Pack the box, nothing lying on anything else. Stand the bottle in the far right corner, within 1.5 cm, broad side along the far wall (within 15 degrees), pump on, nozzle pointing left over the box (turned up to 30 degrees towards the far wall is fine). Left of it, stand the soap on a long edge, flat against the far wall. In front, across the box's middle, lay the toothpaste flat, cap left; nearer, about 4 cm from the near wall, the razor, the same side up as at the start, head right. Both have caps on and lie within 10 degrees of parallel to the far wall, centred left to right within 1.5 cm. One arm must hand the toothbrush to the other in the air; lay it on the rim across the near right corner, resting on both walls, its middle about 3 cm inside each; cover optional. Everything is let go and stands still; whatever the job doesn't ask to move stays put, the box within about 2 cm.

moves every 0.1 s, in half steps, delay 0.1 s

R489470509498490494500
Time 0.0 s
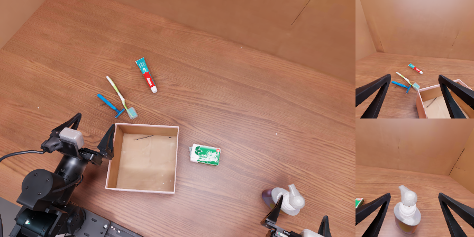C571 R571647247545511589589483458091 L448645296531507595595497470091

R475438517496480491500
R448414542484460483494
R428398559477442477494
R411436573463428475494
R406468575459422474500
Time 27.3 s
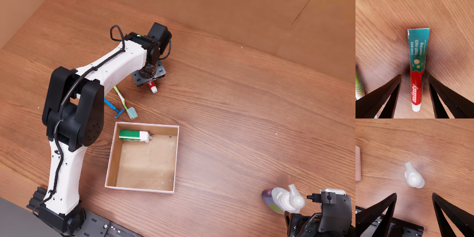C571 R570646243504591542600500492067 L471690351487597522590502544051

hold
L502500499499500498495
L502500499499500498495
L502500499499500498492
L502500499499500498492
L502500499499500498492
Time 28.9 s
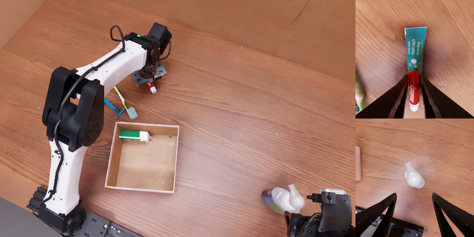C571 R570646243504591542600500492067 L471690351488597521590502544025

L508454518507500497500
L503434497502508499500
L497416477500518500500
L499388452502546499500
L504356437507570495500
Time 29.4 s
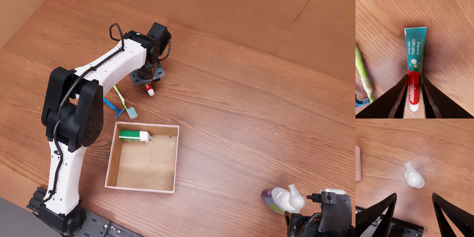C571 R570646243504591542600500492067 L470687346486598516592507539025

L510336426509590492500
L516338421509602492500
L517372402504608494500
L514404385500610496500
L514446366500612496500
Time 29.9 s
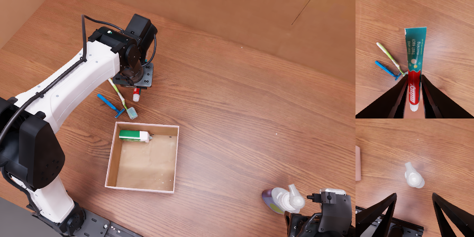C571 R570646243504591542600500492067 L468662330499598520599503487025

L515470357501614493500
L517478356505614491500
L519474361508612488500
L522472364510612487500
L522474362510612487500
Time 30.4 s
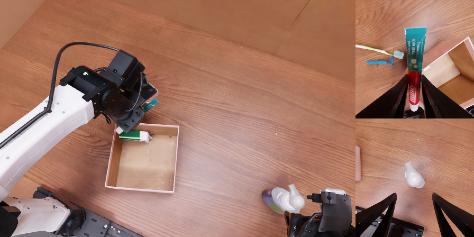C571 R570646243504591542600500492067 L467660300513598512568500427025

L520486374508610488500
L517496388506608489500
L518502431506590489500
L518504462506574489500
L515498485506548489500
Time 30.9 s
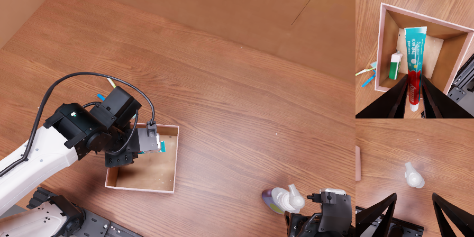C571 R570646243504591542600500492067 L469660280521598502512500401025

L514492492504530489500
L510490493503516492500
L511490495503508492500
L509490496501504493500
L509490496501502493500
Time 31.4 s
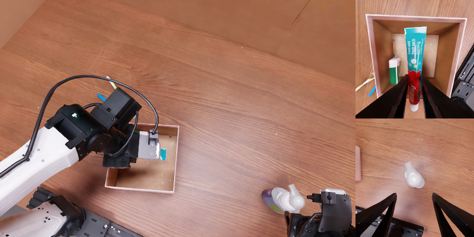C571 R570646243504591542600500492067 L469661279523597500496501400025

L507492495501502493500
L506492498
L504494498
L502496499
hold
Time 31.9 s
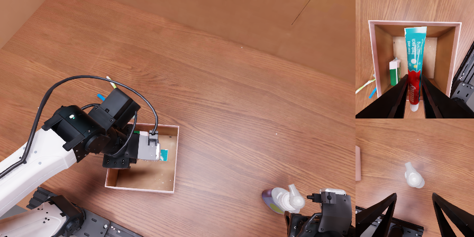C571 R570646243504591542600500492067 L470660278526597500495502400025

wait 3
L499520498498500505500
L497540497497502508500
L493572494494502511500
L489596494493500514500
L486604493495500513500
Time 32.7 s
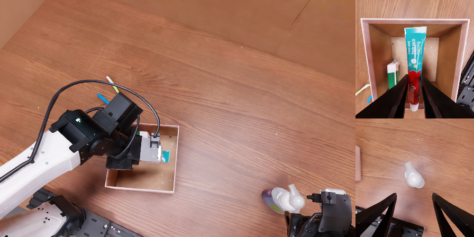C571 R570646243504591542600500492067 L471666278527596500494502400025

L485602496496498511500
L488590498498498510500
L489582500498498510500
L490564502498498510500
L491550504499498507500
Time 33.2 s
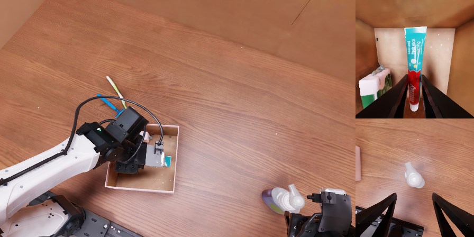C571 R570646243504591542600500492067 L472684279526597500493502400025

L493534503501498506500
L493526503499498507500
L490518502499498507500
L489516500499498507500
L489512500499498507500
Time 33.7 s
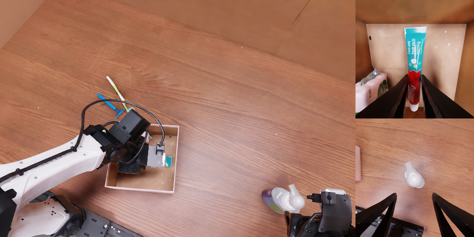C571 R570646243504591542600500492067 L472688279526597501493502400025

L489512500499498507500
L489512500499498507500
L489512500499498507500
L492510501499498507500
L494506501
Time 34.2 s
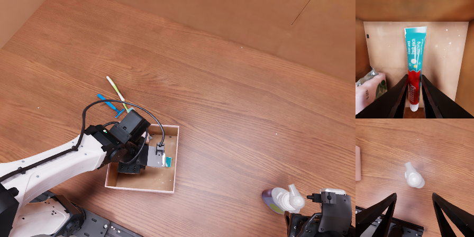C571 R570646243504591542600500492067 L471689279525597500493502400025

L496502502
hold
hold
L498502501501500502517
L498502501501500502517
L500500500500500500510
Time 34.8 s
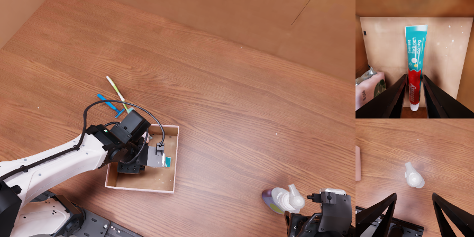C571 R570646243504591542600500492067 L471690279523597500494502400036

hold
L504498498
L504498498
R508492508504488498500 L514474513504500494500
R513484516507476495500 L524450527508500492500
R515502520504448498500 L527404532511500489500
R518518521502426499500 L527364538515500485500
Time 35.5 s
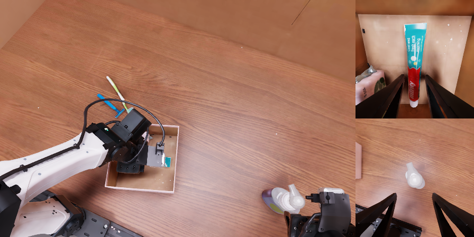C571 R571646243501591542600500499067 L470687279521598499494500400041

R504546520499426503500 L520334531517500484500
R492560523501434502500 L512324523514500487500
R488560527504458500500 L496356537509482490500
R483566522501476502500 L484392555505462491500
R481554517500488504500 L464442583498434494505
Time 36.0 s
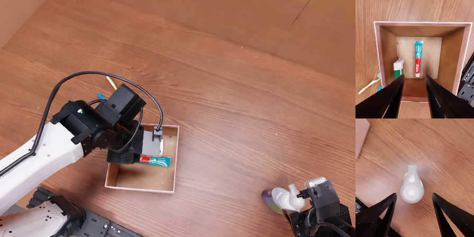C571 R572656248486591539594500533067 L471659283524597503497504400041

R485542515500494504500 L455470602493414499505
R489528511 L449486615489400500505
R492522508 L446486619489394500500
R493516503496502506500 L444480622491392499500
R494514501496502506500 L442480623493390499500
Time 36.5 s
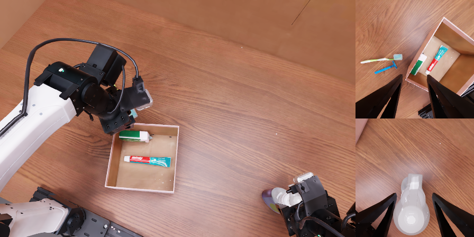C571 R571662251485590540592498538067 L462654302519598509551498414047

R493512499496502506500 L441486621491388499500
R495512498496502506500 L439490617491386499500
R495512498496502506500 L439502616491386499506
R495512498496502506500 L438514614492386501506
R495510498 L436526610490384502505
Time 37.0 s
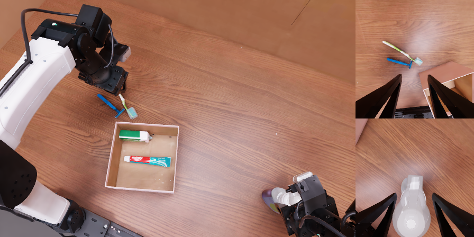C571 R571662251485591539593499538067 L453654326512599511594493466051

R497506499 L435534606490384502500
L439546587486384504500
L444558567485384504500
L458562529483402505500
L468560503483418507500
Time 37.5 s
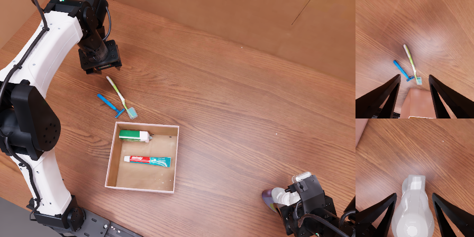C571 R570663251483591539593501537067 L445665343504600504594495534054

L479534496492446506500
L481516497496466506500
L481512497496482506500
L481510497498490505500
L482510499498492505500
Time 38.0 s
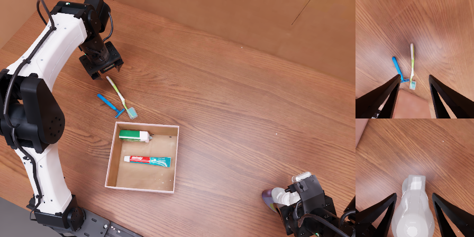C571 R570663251483591539593501537067 L444670343502600500582499558054

L483510496497494503500
L484508498497496503500
L487508499
L493506499
hold
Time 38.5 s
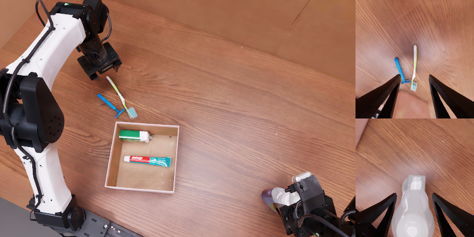C571 R570663251483591539593501537067 L442671343500600499580501560054

hold
hold
R500500500502500499491
R500500500502500499491
R500498500500500500482
R500496500500500500482
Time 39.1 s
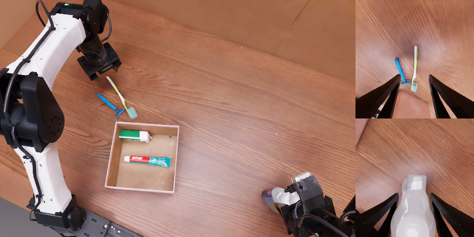C571 R570664251483591539593501537055 L442671343500600498580501560054

R501496502502500499482
R501496502502500499482
R501496502502500499482
R501496502500500500491
R501496502500500500491
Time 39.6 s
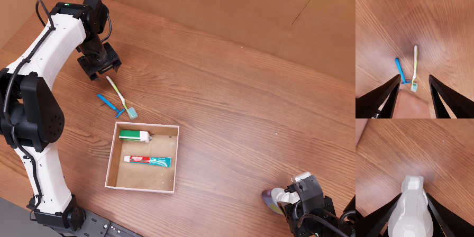C571 R570664251483591539593501537042 L442671343500600498580501560054

R509468511505500496491
R518438523509500492490
R504408531511496491490
R489390535513492490490
R438398544512482493490
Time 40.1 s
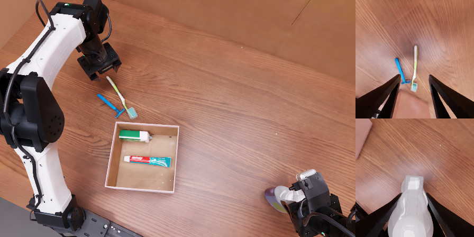C571 R570657252483591539592501539042 L442671343500600498580501560054

R402406555512476493490
R376412562510472493490
R370414562509474496482
R371412564509476496491
R372416566507476497491
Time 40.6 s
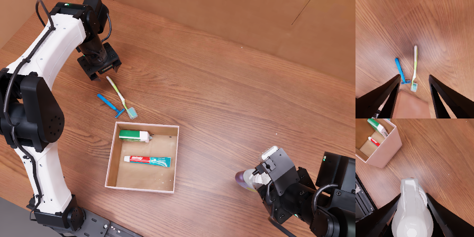C571 R545640263474589538579497561041 L442671343500600498580501560054

R371424564506476498491
R371428564506476498490
R368436563506476498490
R367442566507474497490
R364458565505474496490
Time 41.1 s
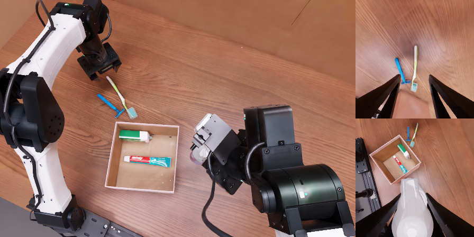C571 R515627275465588532562496579041 L442671343500600498580501560054

R360470564505472496490
R373504554502472495490
R388532544497470493490
R434552524493476490490
R466556512494478492490
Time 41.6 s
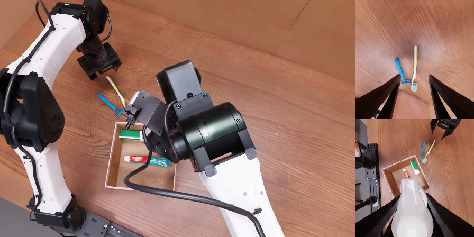C571 R487628285461590520543499590041 L442671343500600498580501560054

R490530507500486496490
R495510504504490498490
R496508502504494498490
R496508502
R496506500
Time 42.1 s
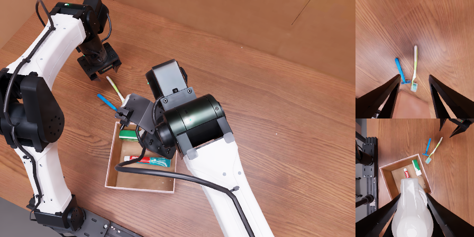C571 R485634286462591516537499593041 L442671343500600498580501560054

R496502502
hold
hold
hold
hold
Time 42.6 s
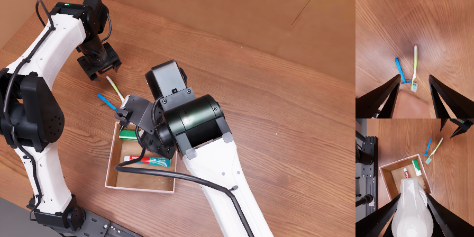C571 R485634286462591516536498593041 L442671343500600498580501560054

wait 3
R503524497496500500490
R506548493491500499490
R509572492491498499490
R510578493494498501490
R510570498497500503490
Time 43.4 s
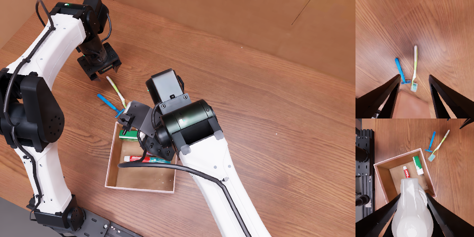C571 R485647286463592512535501594041 L442671343500600498580501560054

R510558502502500506490
R511538515506500508490
R513526520506500508490
R513510531508502508490
R510510535505502507490
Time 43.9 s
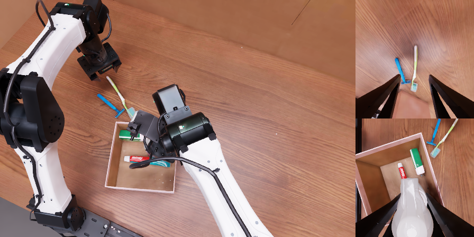C571 R485659288462591514534499594041 L442671343500600498580501560054

R507512532
R505514533500500504490
R505514526500500504490
R505506522502500504490
R505506517
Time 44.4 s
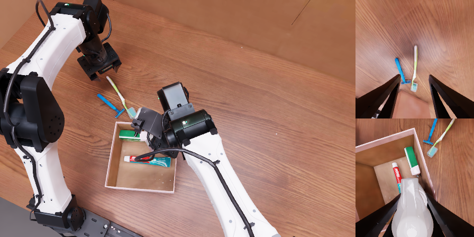C571 R486662291461591515534499594041 L442671343500600498580501560054

R505504517
R504504515
R505504517
R505504517
R505504517
R506504515
R507506510
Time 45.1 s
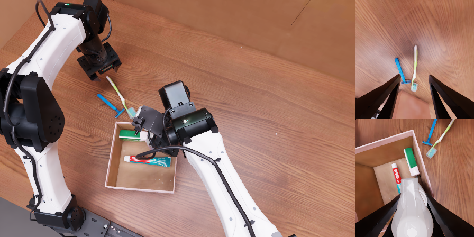C571 R486662292460590514534500594041 L442671343500600498580501560054

R505506507
R504506505
R504506505
R505506502
R505506502
